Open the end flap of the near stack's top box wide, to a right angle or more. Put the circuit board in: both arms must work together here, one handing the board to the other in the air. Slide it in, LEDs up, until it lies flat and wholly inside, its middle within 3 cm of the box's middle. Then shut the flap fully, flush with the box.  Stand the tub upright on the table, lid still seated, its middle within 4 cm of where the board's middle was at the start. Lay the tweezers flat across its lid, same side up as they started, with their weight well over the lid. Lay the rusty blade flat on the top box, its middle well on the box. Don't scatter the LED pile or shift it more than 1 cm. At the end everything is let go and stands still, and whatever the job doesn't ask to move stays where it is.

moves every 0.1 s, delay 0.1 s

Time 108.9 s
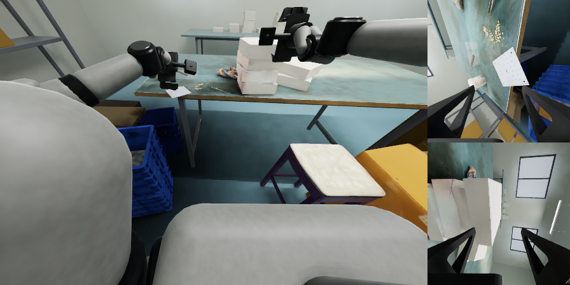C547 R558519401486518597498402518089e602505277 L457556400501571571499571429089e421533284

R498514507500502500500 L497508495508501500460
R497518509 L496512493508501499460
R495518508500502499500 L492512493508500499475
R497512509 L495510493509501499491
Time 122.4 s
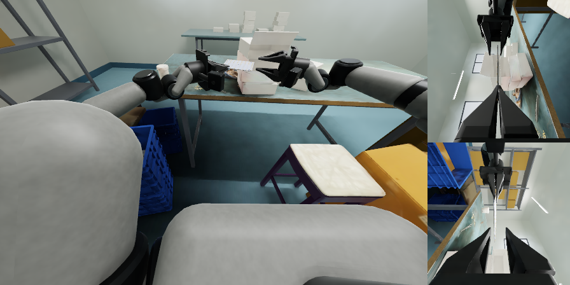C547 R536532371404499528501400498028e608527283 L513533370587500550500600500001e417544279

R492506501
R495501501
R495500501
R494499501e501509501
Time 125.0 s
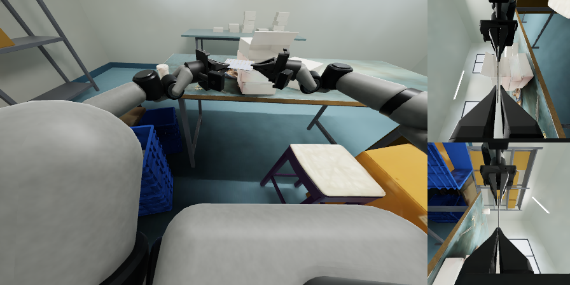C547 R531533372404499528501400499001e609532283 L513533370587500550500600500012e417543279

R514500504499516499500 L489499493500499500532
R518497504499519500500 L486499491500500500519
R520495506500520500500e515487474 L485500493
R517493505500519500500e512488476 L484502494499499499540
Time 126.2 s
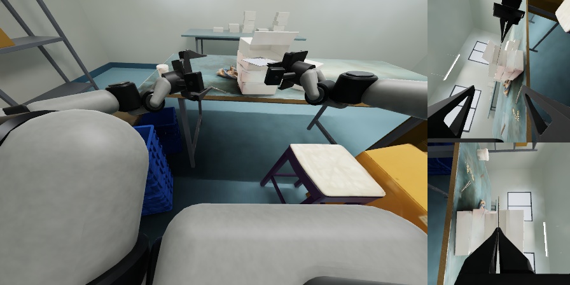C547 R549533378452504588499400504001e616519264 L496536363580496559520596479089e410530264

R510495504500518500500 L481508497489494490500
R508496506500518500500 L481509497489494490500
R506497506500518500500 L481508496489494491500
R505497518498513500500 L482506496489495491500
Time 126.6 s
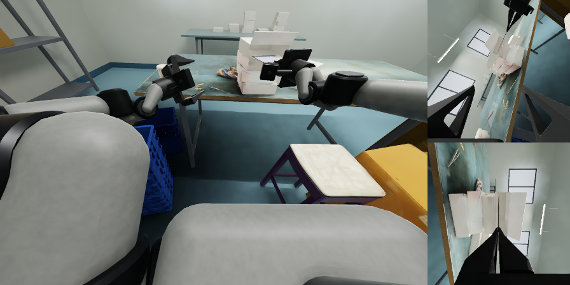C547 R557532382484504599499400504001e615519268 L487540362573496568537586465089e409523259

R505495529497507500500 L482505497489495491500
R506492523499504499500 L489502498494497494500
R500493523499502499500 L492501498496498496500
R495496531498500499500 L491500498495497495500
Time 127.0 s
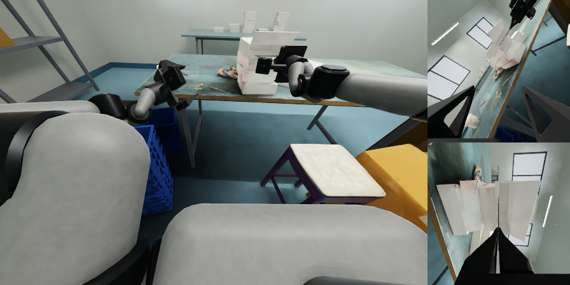C547 R558533390490509599500400509001e612522274 L482542362570498572546578458089e410519256

R494496537498500500500 L488502498493496494500
R492495523 L492499498496498496500
R491495523499498500500 L493499498496498496500
R494496531 L491501498495497494500
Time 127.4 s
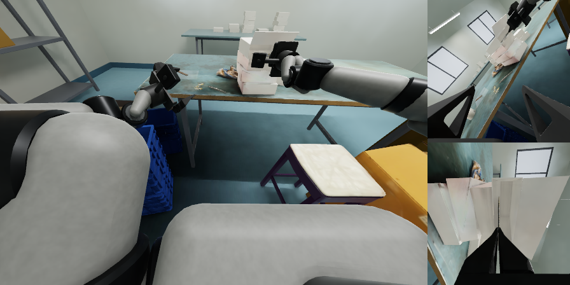C547 R557533402491512599500401512001e607525283 L478544361566499575553572454089e410516254

R497496537499500499500 L490502497494497494500
R493498523 L493501498496498496500
R492497508500499500514 L498498499
R495497501500499500508 L500497500
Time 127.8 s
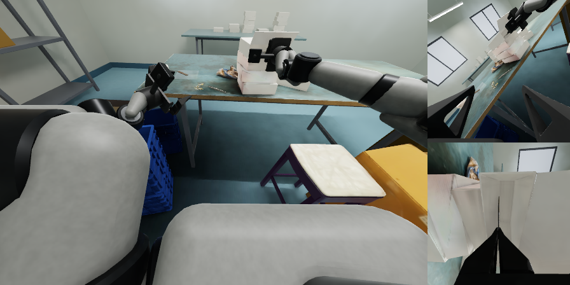C547 R556533412491514599499401514005e602528289 L475545360563501577559565452089e411514253

R500497500 L501497500
R501497500 L501497500
R500497500 L501497500
R500497501 L500497500
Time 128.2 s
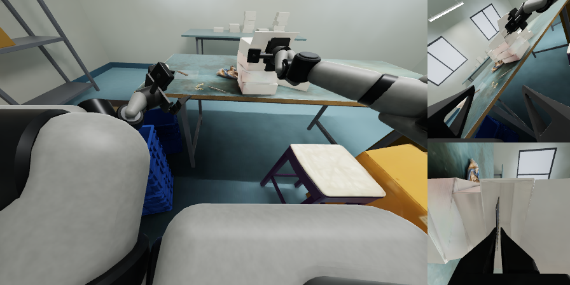C547 R556533412491514599499401514008e602528289 L475545360563500577559565452089e411514253

R500497500 L501498500
R500503507493500499500
R499509513485500499500
R499504505484500499500
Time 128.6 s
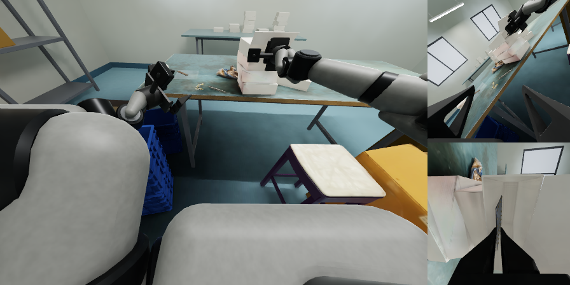C547 R557534414492521597498402521008e601526290 L475544360563500577559565452089e411513253

R498502493485499499500
R499499481491499500500
R501497474
R503495473
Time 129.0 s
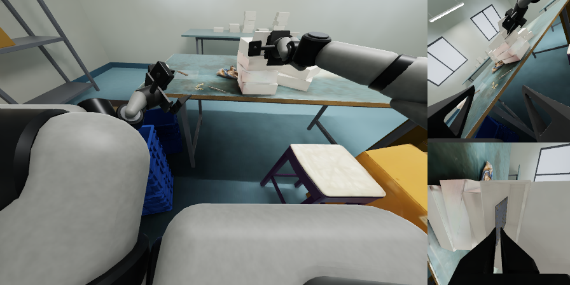C547 R555533410490536593496407536008e601521288 L475544360563500577559565452089e411513253

R507490476
R506483482
R503482487
R502486491
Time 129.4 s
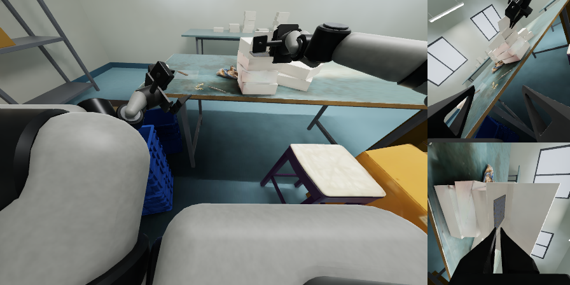C547 R556528402491536593496407536008e605516282 L475544360563500577559565452089e411513253

R502493494
R502494495
R501495495
R500493496 Le505498498
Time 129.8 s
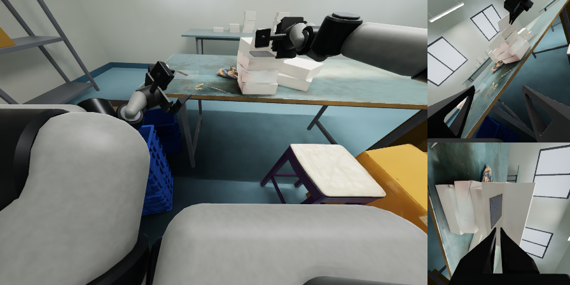C547 R557525400491537593496407536008e606514280 L475544360563500577559565452089e411513252

R501493496 Le505498498
R501496496 L501496501
R501497497 L504491500
R500497497 L503497499
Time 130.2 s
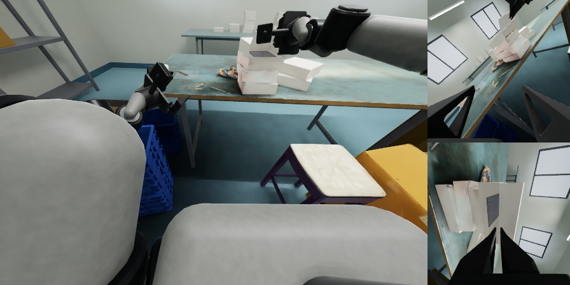C547 R557522399491536593495407536008e606513279 L474544360563500578560565452089e412513252

R500496497 L500505499
R500497497 L499503500
R501499498 L500498501
R501501499
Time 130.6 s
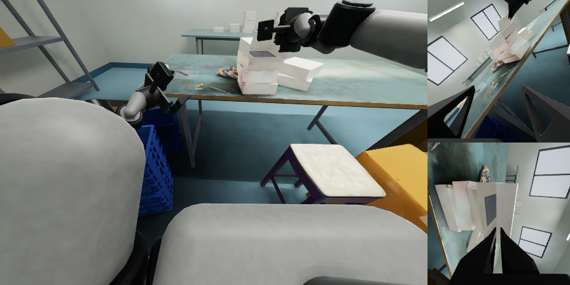C547 R557520398491536593495407536008e606512278 L475544360563500577559564452089e412513252

R500502499
R500502499
R500502499
hold
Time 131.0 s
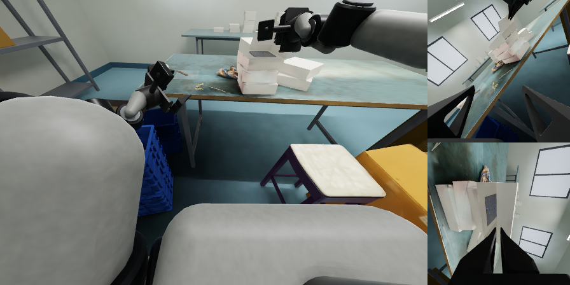C547 R557520398491537593496407537008e606512278 L475544360563500577559565452089e412513252

hold
hold
R500495500500500500492
R499490500500500500492
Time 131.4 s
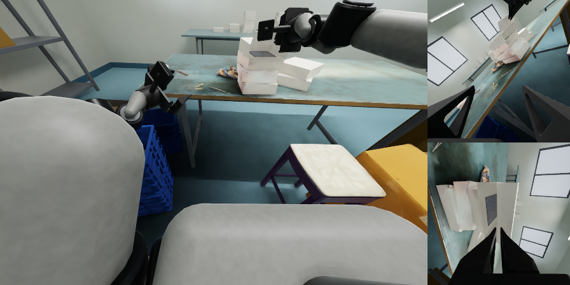C547 R557520397491537592496407537000e606511278 L475544360563500577559565452089e412513252

R499485500
R500484500
R501486502
R500486503
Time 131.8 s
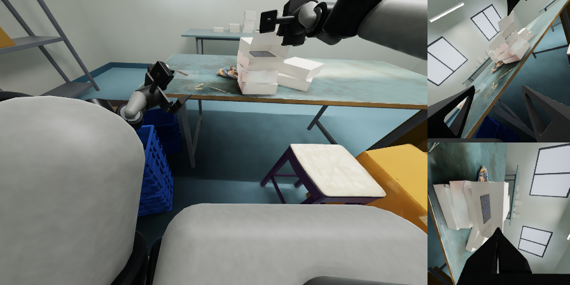C547 R558514397492537592497407537000e605510278 L475544360563500577559565452089e412513252

R499489507
R496491510
R496497513
R497499515
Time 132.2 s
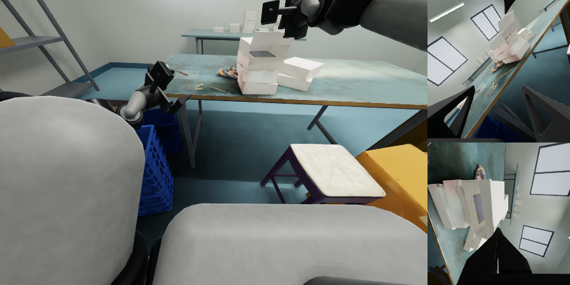C547 R558512400492538592498407538000e604509280 L475544360563500577559565452089e412513252

R497505510
R496510505
R499513500
R500513495
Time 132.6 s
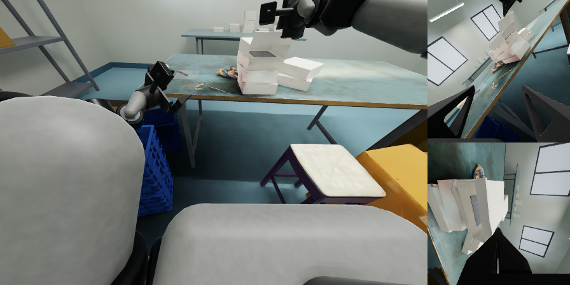C547 R557513403491538592498407537000e603511281 L475544360563500577559565452089e412513252

R501512492
R504513493
R503515494
R502516494
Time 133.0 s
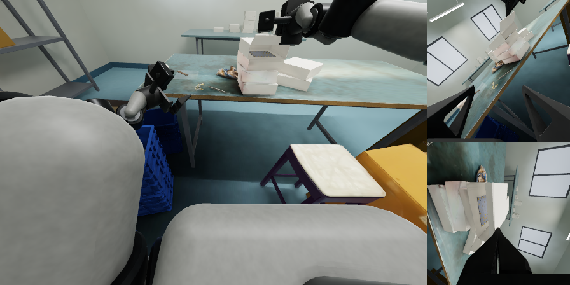C547 R557517400491536593496407536000e605511280 L475544360563500577559565452089e412513252

R501517494
R501516495
R501516497
R501516499
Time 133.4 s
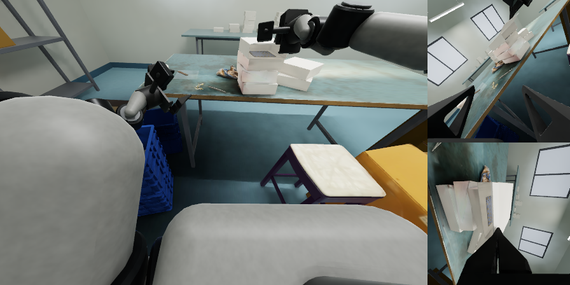C547 R557522398491537593496407536000e606513278 L475544360563500577559565452089e412513252

R501517500
R500517501
R500517503
R500516504
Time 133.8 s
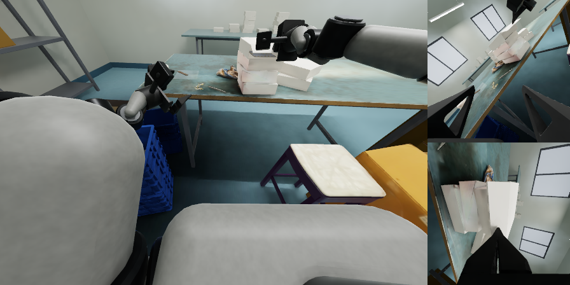C547 R557528398491537592497407537000e607515279 L475544360563500577559565452089e412513252

R499515506
R499514509
R499511511
R499509512
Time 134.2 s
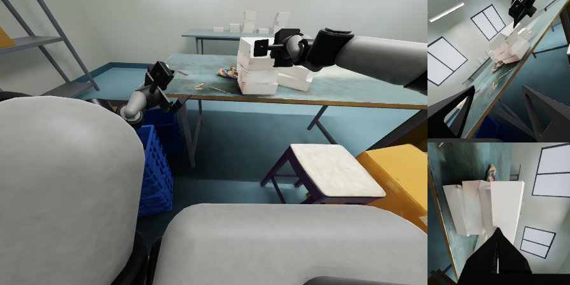C547 R557532400491538592497407538000e606517281 L475544360563500577559565452089e412513252

R499506512
R497504511
R496502509
R497500508
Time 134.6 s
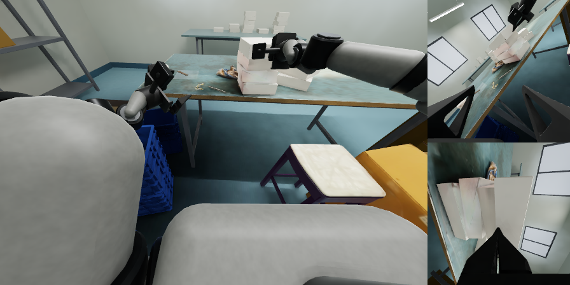C547 R558535404492538592498407538000e605519283 L475544360563500577559565452089e412513252

R498500505
R499500503
R500498497
R500496492
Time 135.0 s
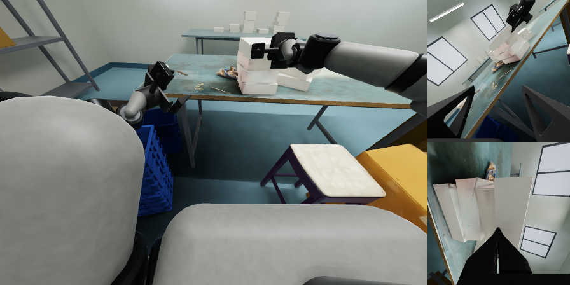C547 R557534405492537592498407537000e604519284 L475544360563500577559565452089e412513252

R500492492
R501489495
R501489496
R500488496
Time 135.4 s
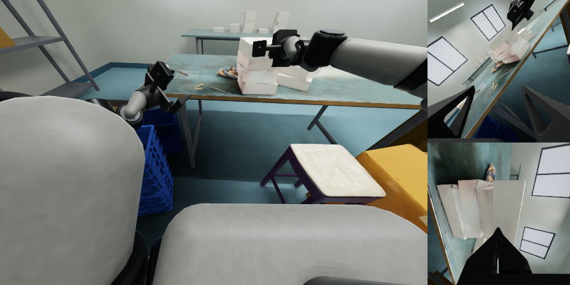C547 R557532403491537592496407537000e605517282 L475544360563500577559565452089e412513252

R500488497
R501488497
R500487496
R500488496
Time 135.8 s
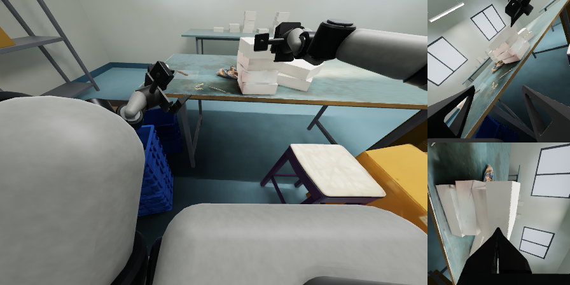C547 R557527401491537592496407537000e605515281 L475544360563500577559565452089e412513252

R500492498
R500497500
hold
hold
